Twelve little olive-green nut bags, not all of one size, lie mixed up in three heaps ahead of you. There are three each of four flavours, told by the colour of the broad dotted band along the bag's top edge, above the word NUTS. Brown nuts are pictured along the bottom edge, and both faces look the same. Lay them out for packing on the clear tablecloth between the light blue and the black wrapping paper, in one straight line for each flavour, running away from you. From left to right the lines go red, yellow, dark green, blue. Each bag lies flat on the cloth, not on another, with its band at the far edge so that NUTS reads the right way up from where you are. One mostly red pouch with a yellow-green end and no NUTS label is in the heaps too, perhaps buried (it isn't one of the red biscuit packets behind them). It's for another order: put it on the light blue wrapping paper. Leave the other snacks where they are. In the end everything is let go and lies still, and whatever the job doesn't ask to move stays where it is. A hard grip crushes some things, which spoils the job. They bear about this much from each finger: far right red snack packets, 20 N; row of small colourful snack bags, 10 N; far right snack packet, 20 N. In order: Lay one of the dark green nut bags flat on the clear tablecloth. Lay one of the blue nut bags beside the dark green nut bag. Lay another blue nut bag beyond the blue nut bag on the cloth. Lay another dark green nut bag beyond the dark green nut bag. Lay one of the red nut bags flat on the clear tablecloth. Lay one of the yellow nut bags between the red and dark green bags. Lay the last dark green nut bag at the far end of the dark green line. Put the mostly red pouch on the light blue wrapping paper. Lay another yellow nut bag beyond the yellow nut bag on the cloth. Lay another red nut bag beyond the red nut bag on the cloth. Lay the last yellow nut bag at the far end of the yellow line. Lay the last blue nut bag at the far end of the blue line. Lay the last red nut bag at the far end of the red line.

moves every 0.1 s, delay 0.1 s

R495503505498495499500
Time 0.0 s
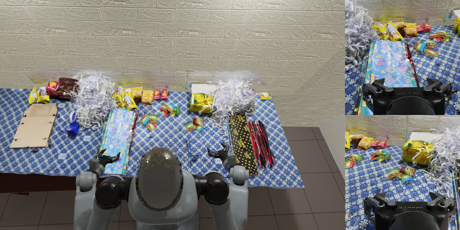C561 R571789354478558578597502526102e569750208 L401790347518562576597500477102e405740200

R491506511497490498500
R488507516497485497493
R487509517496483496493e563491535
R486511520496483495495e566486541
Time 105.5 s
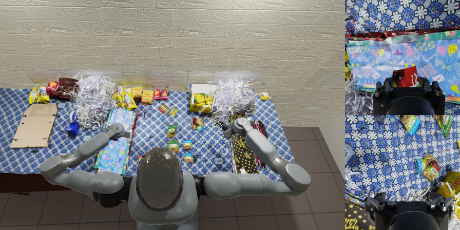C561 R585797382482592535451461578101e631701277 L397810381472590534481529406062e353725295

L499519502498493495500
L498514502499495497500
L499512502499497499500
L500510502
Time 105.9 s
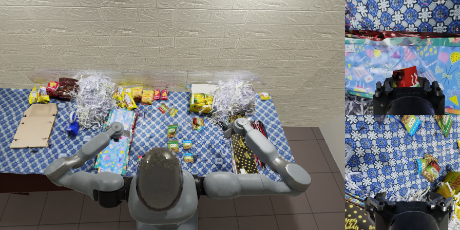C561 R585797382482592535451461578101e631701277 L397817382474592529490527404062e355732295

L499508502500499499500
L499504502
L499503501
L500503502
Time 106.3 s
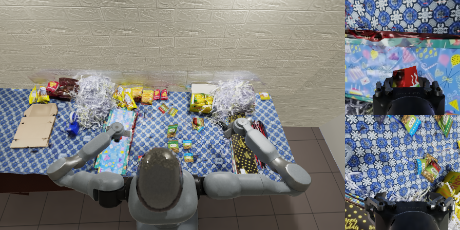C561 R585797382482592535451461578101e631701277 L397820382475593528492526404062e356734295

L500506502
L500506501
L500506500e503509497
L501504500500500500514e503509497
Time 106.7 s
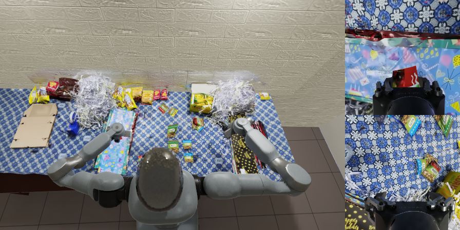C561 R585797382482592535451461578101e631701277 L397822382474593528492527404062e357735294

L501501501500500500514
L499499503501500500511
L500499502
hold
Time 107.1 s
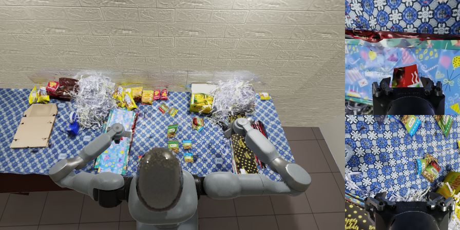C561 R585797382482592535451461578101e631701277 L397823382474593528492527404075e357736294

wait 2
R488503508501504502500 L501495500
R476506517501509504500 L502492499
R479506511500505503500 L502493499
R480506511501505503495 L502491499
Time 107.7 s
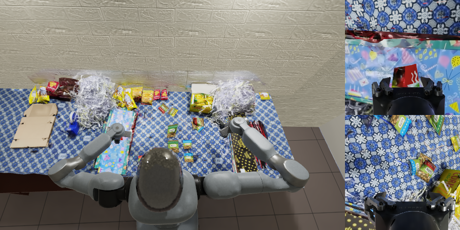C561 R580798386481591537458458581101e631701282 L397821381475593528492527404075e357736293

R477507516501509504495 L502488497
R469509518501509505492 L503485498
R470509519501509505492 L501487498500503499500
R471510519500509505494 L497489498501506498500
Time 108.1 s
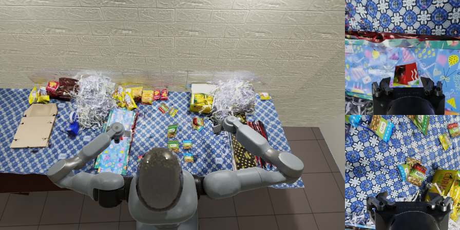C561 R570801393480589542472454584094e629702291 L398817380475593528491527404075e356735293

R471509520500509505500 L494489498501507497500
R483505513500505503500e495509517 L497494498500504498500
R483505512499505503500e494511516 L496492499501506498526
R478506518499508505500 L495490498502509497526
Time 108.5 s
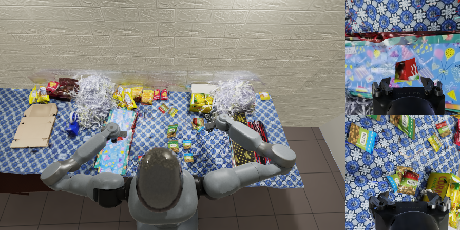C561 R560804400480588544484453587090e627705301 L397813379481593531484528405079e353729288

R468507521499508506500 L490486498502510497519
R483505513500505503500 L496492498501506498505
R483505513499505503500 L496492498502506499500
R478507518498509504500 L497491497502509497500
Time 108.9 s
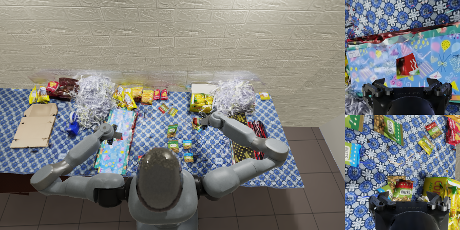C561 R551806407478587545495453588090e623708310 L394809379488593534475531408101e349720282

R469507522498509505500 L492488497502510497500
R481504513498505503500 L495493499502506499500
R483504514498505503500 L497495498502506499500
R478506518497508504500 L498493498502509497500
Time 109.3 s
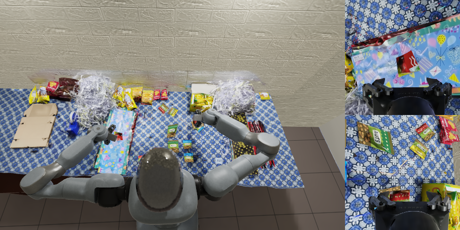C561 R542808413478587544507456590090e618712319 L392806378496592538465534413101e347709277

R470508521496509505500 L493491497503510497500
R482505514498505503500 L494495499502505499500
R483504515498505503500 L495498496501505499500
R479506518495508504500 L498496497503508497500
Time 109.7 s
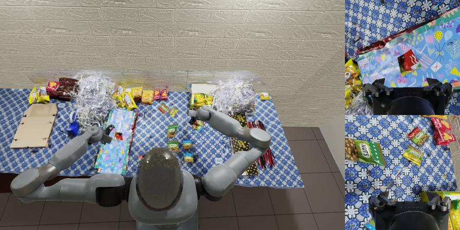C561 R533810420477587543518461590090e611716328 L391802378504591542457539419101e346699274

R469507522495508505500 L493494496503509498500
R483504515497505503500 L495499496501506499500
R484505514496506503500 L496499497502507499500
R479507518493509504500 L497496497504510498500
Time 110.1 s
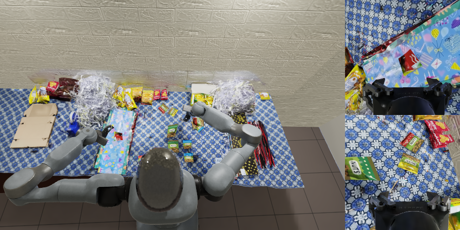C561 R524812427476589539528468590090e603720336 L390800377511589545449544426101e347690272

R475506518494508504500e471490526 L493496497504508498500e504474498
R483504518495508502500e472480526 L494498497504508498500e504477499
R489504517494509502500 L495497498505510498500
R489503515495507502500 L494497498505508499500
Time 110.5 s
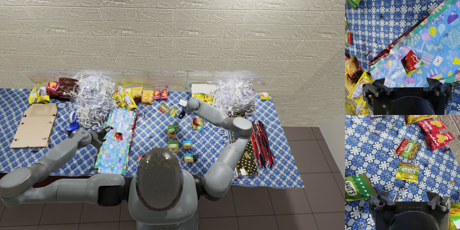C561 R515815432474591533541479589090e593717345 L389798377521585549442551437101e348682271

R492503512494507502500e477486516 L494499496503506499500
R494502509493507501500e477483515 L497499496503506499500
R496500512495506500500 L495499498503505499500
R497501509497505501500 L496500498502504499500
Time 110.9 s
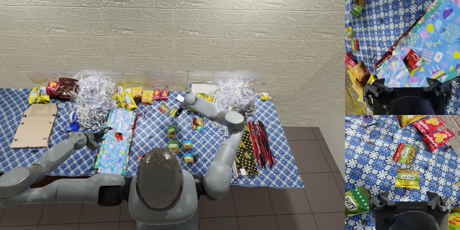C561 R510816436474593527550489586090e585712351 L388796376528581551437556446101e349677270

R498502506497504501500 L497501499
R498501504497504501500e487488507 L498501499
R497500505497504500500e485486508
R499500507498503499500
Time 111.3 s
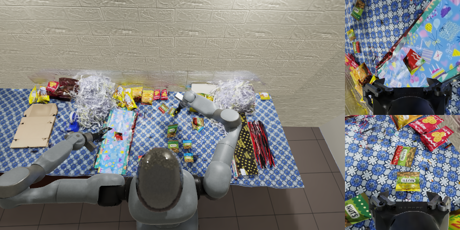C561 R508817437473593524556495583090e580710354 L387796376530580552436557449101e350677270

R498501506498503500500
R500501504
Re493491503
Re494490503
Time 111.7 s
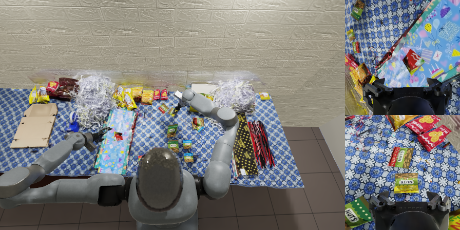C561 R507817439474594522558497581090e576708356 L387796376530580551436557449101e350677270

R503499502
R501499502
hold
hold
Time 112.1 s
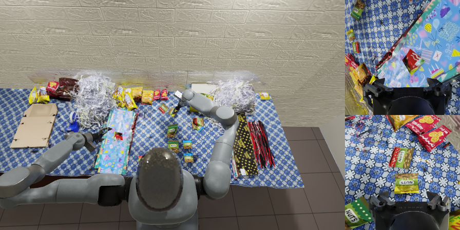C561 R508817439474594522558497581090e575707356 L387796376530580551436557449101e350677270

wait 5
R497512502
R494524505
R492532503500500501500
R493532504
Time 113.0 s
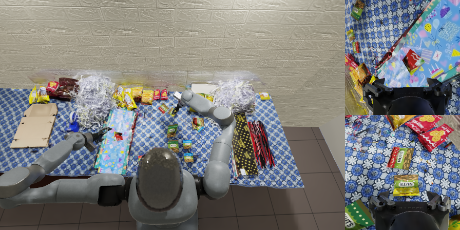C561 R506823441473594523558497581090e571710357 L387796376530580551436557449101e350677270

R496528504e479513504
R496523504e478510504
R499517504500500499495
R499513503500501499495
